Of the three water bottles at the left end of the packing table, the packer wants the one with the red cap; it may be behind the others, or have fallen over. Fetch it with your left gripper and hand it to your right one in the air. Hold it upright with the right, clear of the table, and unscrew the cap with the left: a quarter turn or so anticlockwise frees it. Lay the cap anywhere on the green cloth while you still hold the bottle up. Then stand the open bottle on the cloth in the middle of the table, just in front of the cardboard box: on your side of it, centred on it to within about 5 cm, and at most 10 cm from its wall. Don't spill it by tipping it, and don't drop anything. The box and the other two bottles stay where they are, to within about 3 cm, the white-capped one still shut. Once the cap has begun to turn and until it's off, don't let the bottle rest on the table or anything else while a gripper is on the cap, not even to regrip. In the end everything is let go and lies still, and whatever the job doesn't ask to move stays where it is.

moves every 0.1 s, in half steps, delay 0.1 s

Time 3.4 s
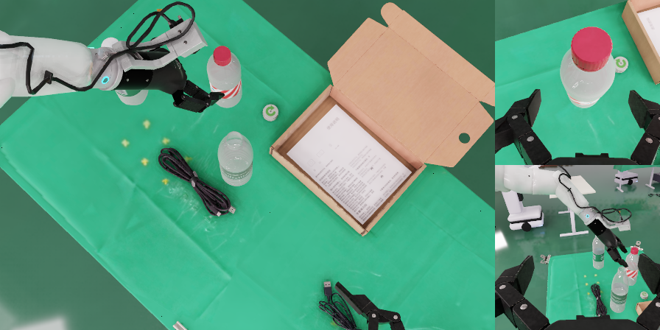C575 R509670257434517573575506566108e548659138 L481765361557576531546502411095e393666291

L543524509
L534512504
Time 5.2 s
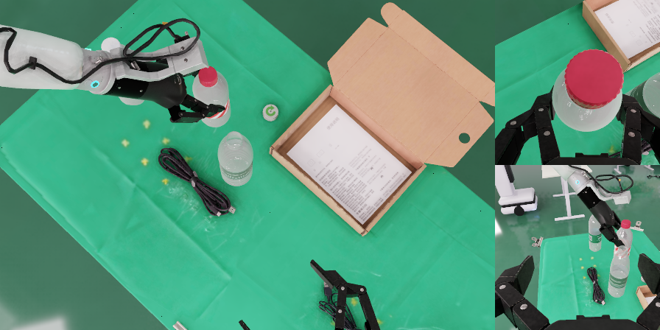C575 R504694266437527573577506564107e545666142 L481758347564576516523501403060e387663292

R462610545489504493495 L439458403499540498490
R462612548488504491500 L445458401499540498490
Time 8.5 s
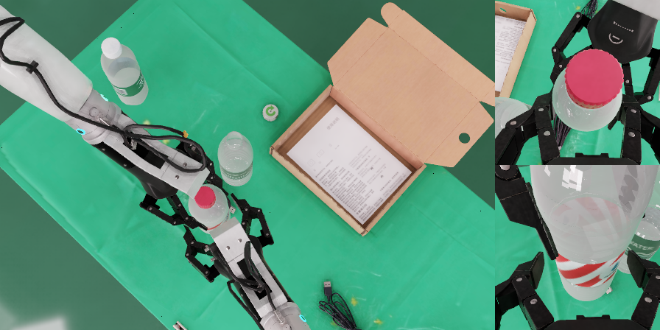C575 R480761301455554571585501553084e523687174 L483748295557575467450500414060e391659295

R498498501500500500460
R499500498500500500460
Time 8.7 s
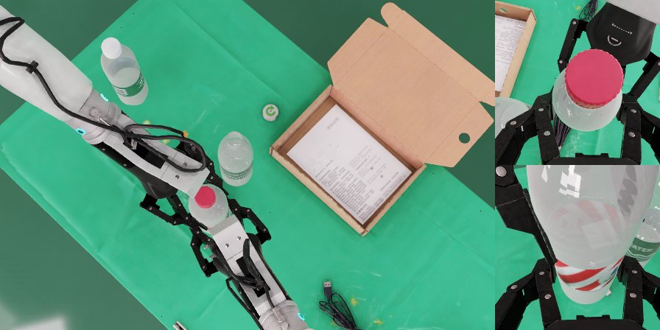C575 R480761302455554571585501553059e523687174 L483748295557575467450501414060e391659295

R500500500500500500460
R500500500500500500460
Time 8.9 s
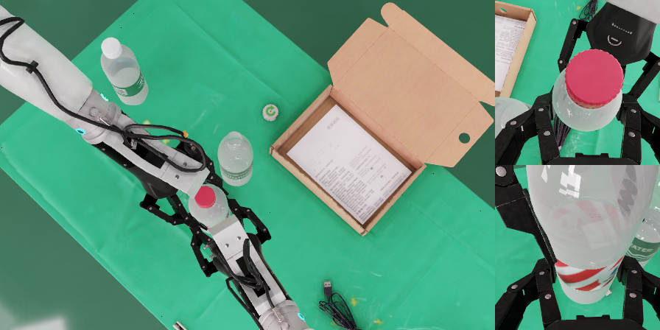C575 R480761302455554571585501553059e523687174 L483748295557575467450501414060e390659295

R499500498500500500460 L500502500500500500524
L500500500500500500524
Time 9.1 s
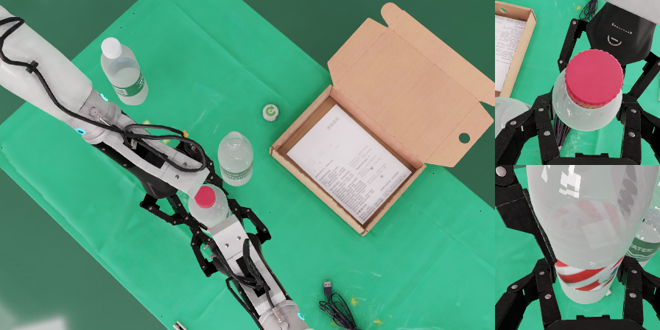C575 R480761302455554571585501553059e523687174 L483748295557575467450501414060e390659295

L498496501500500500526
R501496504 L496496501501502502511
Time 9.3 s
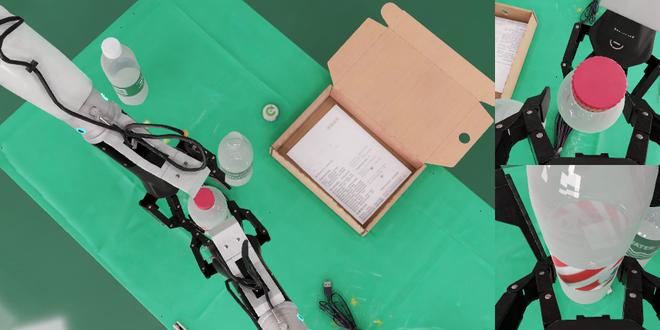C575 R480762301455554571585501553059e522687174 L484747296558575467450501414079e391659295

R501494504 L491478502502502503508
R501494504 L488462504504504505500
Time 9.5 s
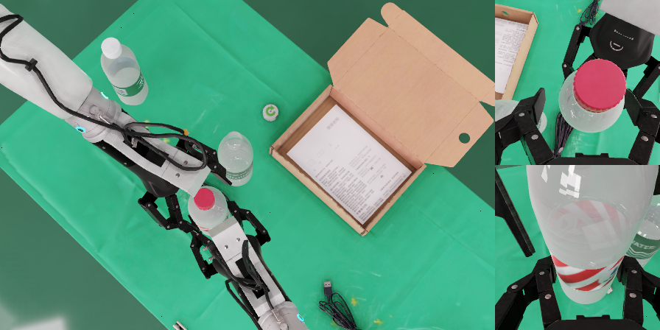C575 R480762301455554571585501553059e522687174 L484746296557575467450501414087e390658295

R501496502 L483448508511512511496
L485440510518518516500
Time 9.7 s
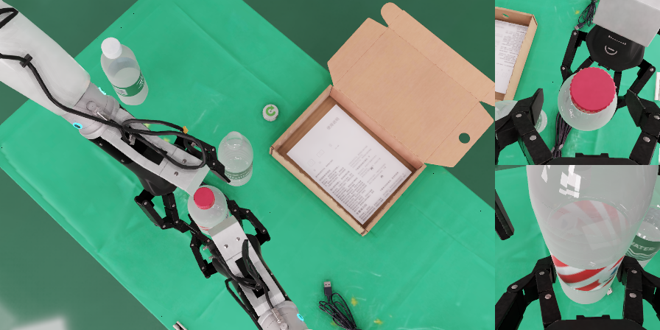C575 R480761301455554571585501553059e523687174 L482741295554577467448501415089e391655297

L496436511530530525489e568410541
L502440509536536533492e605394539
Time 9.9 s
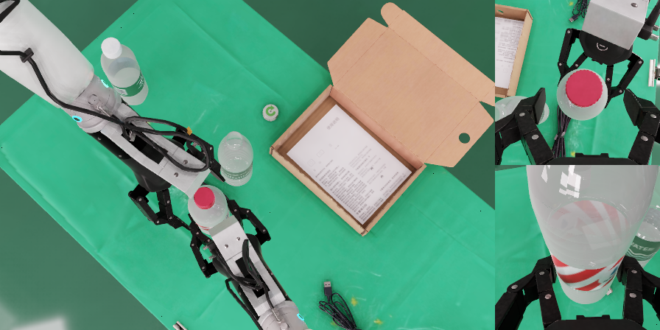C575 R480761301455554571585501553059e523687174 L479736296545584469442501419084e395649300

L516428513542540533486
L520432510543542535490
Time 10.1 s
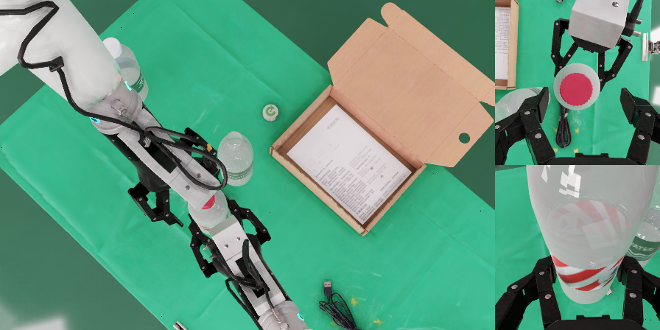C575 R480761301455554571585501553059e523687174 L478731297530592475432502427077e405639303

L517444502538540532487
L517448502534536527492
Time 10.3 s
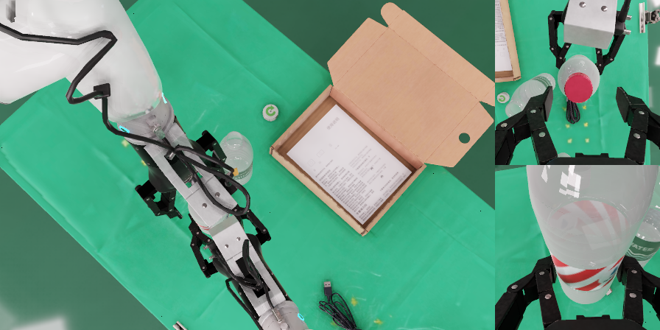C575 R480761301455554571585501553059e523687174 L478725298515598485422502437069e419629303

L514460504524524517493
L514472502516518510500
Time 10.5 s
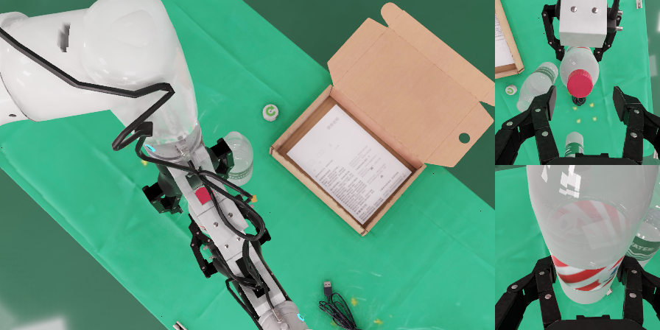C575 R480761301455554571585501553059e523687174 L479720298505600494416501446064e429620301

L502490503508508507500
L503496500
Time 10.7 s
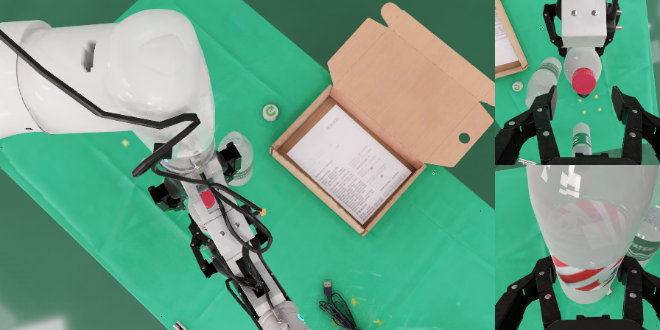C575 R480761301455554571585501553059e523687174 L481718298502600498413500450061e433616299

hold
L497502502
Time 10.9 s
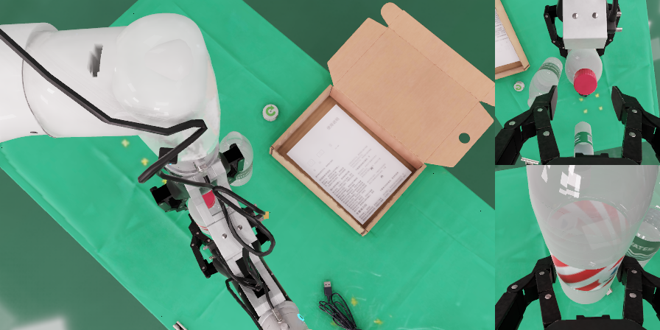C575 R480761301455554571585501553059e523687174 L481717298501600498413500451061e434615299

L497502502
L497502502
L497502502
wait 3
L498508501500500500495
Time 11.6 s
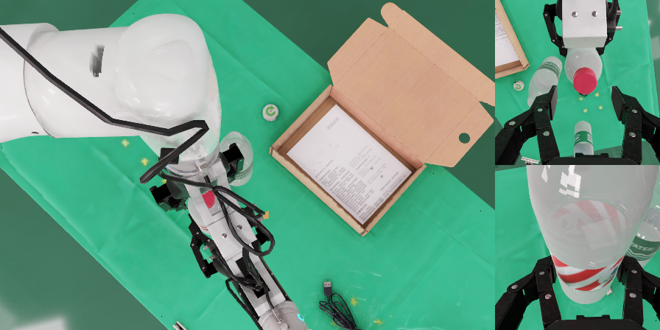C575 R480761301455554571585501553059e523687174 L481717298501600499413500451061e435615298

L497514500500500500495
L499528498499500498488
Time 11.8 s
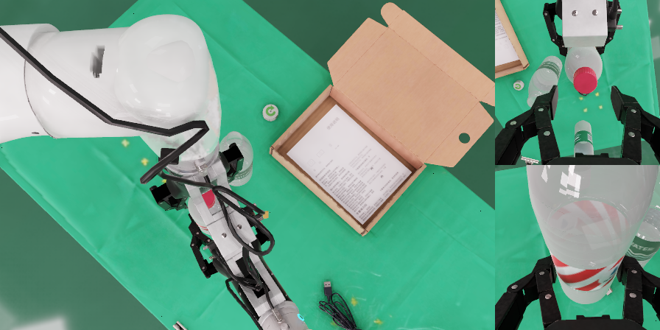C575 R480761301455554571585501553059e523687174 L481718299501600499413500451059e434615299

L497538500499500498491e488496504
L494534499500498500490e490486503
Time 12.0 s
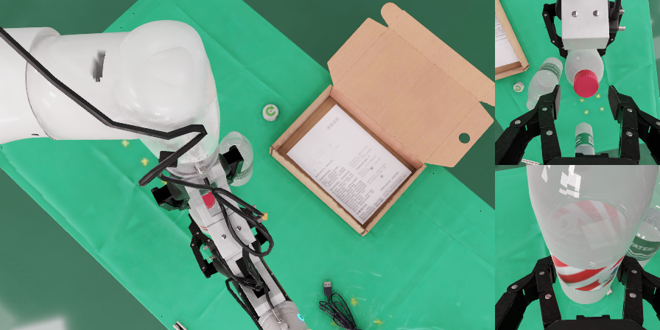C575 R480761301455554571585501553059e523687174 L480722299501600499413500451052e434616299

L504514502500498497494
L508504501500500497460
